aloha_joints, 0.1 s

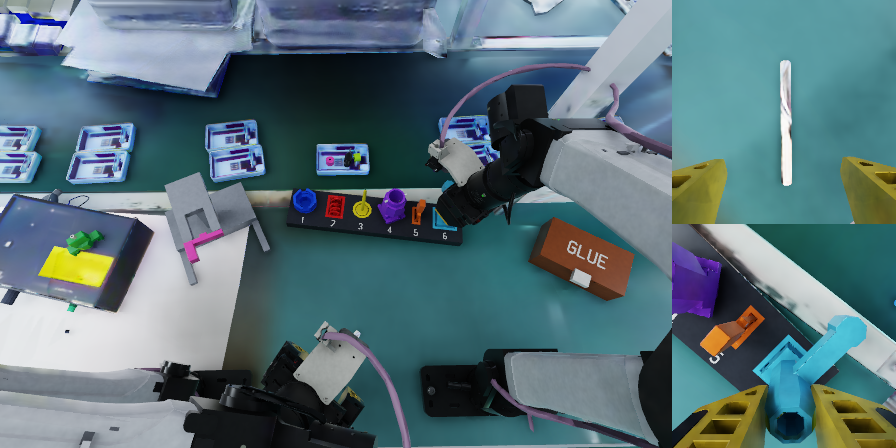R joints -1 86 52 -44 -9 -37, 287 -207 69, 21 16 -96, 60 -80 0, 26. L joints -102 65 35 -46 -23 -61, 23 19 70, 35 -28 -89, -62 -78 1, 69. Camera 22 2 590, 41 -1 -91, -2 -100 0
[-1.777, 1.141, 0.605, -0.807, -0.408, -1.057, 0.74, -0.010, 1.500, 0.908, -0.769, -0.161, -0.640, 0.27]

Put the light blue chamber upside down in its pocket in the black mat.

[-1.777, 1.141, 0.605, -0.807, -0.408, -1.057, 0.75, -0.009, 1.500, 0.908, -0.769, -0.161, -0.639, 0.13]
